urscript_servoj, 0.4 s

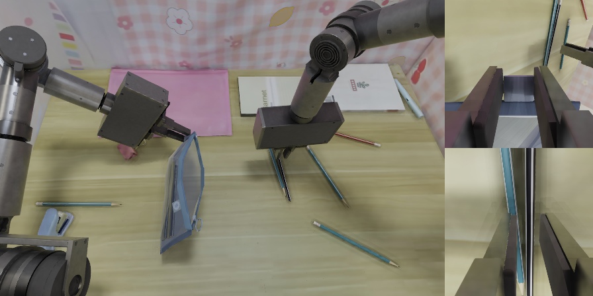R joints -3 102 120 49 -45 46 40, 498 -80 45, 1 0 -100, 8 -100 0, 12. L joints -121 -99 91 -77 -48 102 -25, 533 148 85, -8 -81 -58, 15 -58 80, 16. Camera 212 81 586, 49 -4 -87, -4 -100 2
servoj([-0.0555, 1.7739, 2.1017, 0.8608, -0.7926, 0.8054, 0.6944]) # right
rq_move(217) # right
servoj([-2.1052, -1.7325, 1.5922, -1.3363, -0.8457, 1.7726, -0.4410]) # left
rq_move(203) # left

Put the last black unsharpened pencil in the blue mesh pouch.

servoj([-0.1064, 1.7820, 2.0778, 0.7853, -0.7582, 0.8205, 0.6268]) # right
rq_move(220) # right
rq_move(255) # left
